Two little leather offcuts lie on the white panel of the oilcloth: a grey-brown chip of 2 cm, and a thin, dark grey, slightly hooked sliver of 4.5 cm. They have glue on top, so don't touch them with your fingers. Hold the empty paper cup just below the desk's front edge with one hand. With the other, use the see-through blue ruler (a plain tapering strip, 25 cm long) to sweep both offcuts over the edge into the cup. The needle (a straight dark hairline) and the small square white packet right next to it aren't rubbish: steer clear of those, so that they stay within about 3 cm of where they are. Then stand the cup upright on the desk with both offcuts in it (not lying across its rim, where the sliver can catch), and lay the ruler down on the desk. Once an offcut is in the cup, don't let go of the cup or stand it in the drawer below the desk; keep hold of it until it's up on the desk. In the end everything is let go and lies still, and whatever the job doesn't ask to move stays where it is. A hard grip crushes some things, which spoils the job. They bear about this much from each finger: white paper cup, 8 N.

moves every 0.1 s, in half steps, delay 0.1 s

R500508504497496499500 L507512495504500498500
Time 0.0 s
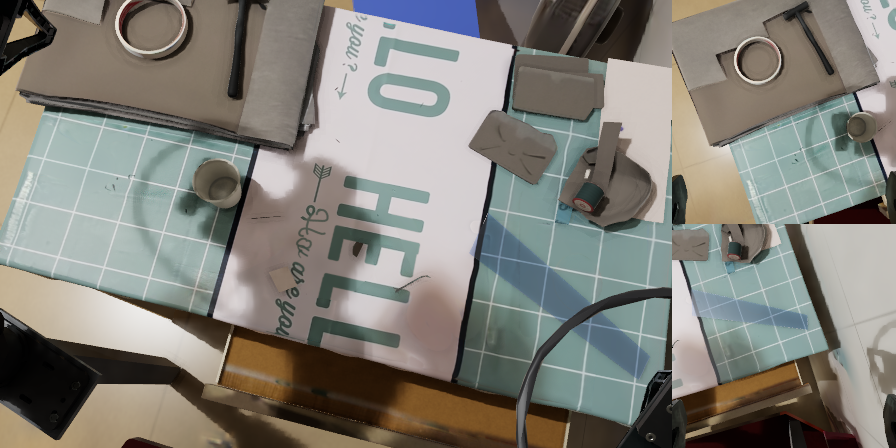C576 R566614245525588540586498450098 L436615322523589538585500447098

R499516509496490500500 L511526489507498497500
R498534516491482499500 L521548478512496493495
R499546524488474498500 L527554472520492490495
R500546526490472497500 L528548480525490488500
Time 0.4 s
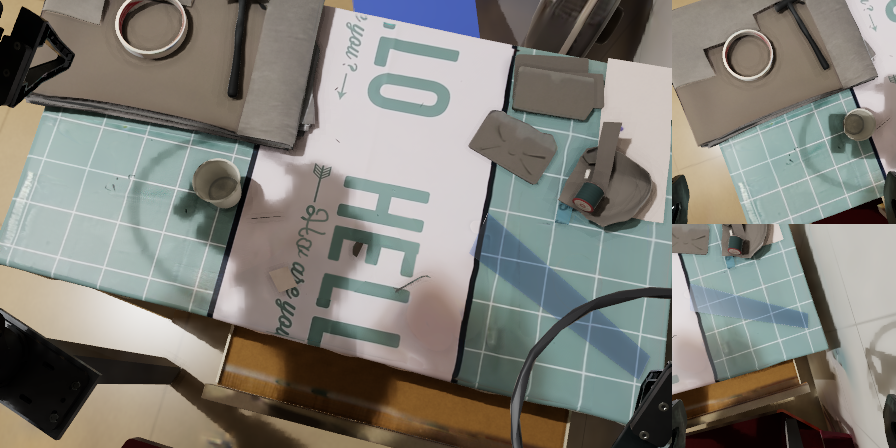C576 R566617245524589539589497454098 L439622319525589538584500446095

R500544530490468497495 L530546488529488486500
R498544531492466497495 L531548496531486485500
R498548533490464497495 L534554493530484483500
R497536525493474499500 L523528504524484486500
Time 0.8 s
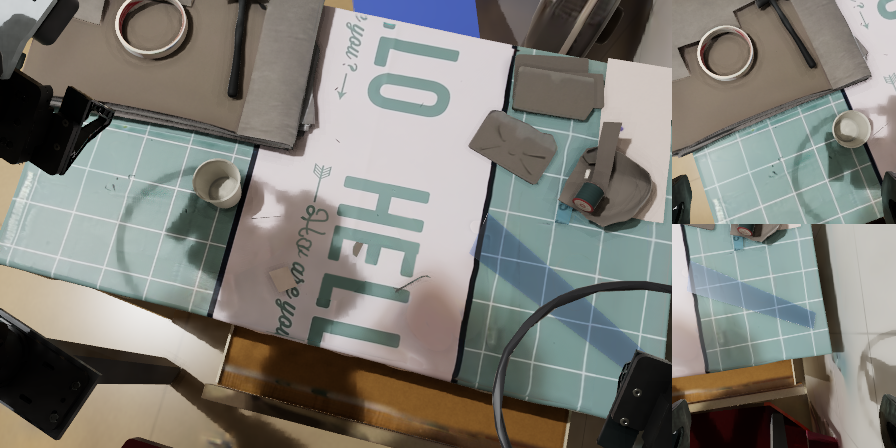C576 R565625249519591536594494467094 L444634312528584546584502446094

R498534527495472498495 L522526506524484486495
R498536527495470498500 L525532503528482484495
R497546529490466497500 L528556489528484484495
R498538522491474499500 L520534496523486486500
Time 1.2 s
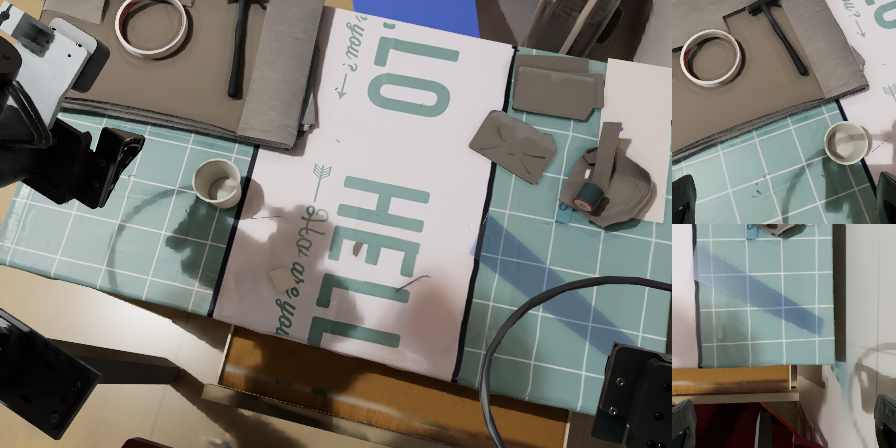C576 R565631252515593534598492480089 L448644309531578554585503448089

R498538522491474499500 L519524505524482484495
R496540523493470499500 L523528504527480482495
R495548526491466499500 L528552489527482482500
R497540519491474499500 L517534495522482485500
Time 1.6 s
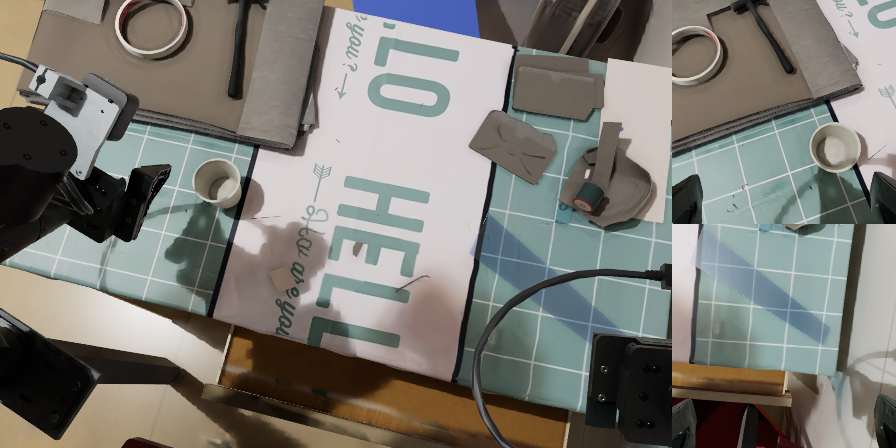C576 R565637256511594531599490493089 L453653305533572561586504449083

R498540520491474499495 L517526504525478481495
R496540521491472499495 L523526504528478478495
R495550526489466500495 L527550491528482480500
R494542518490474502500 L516530498521482483500
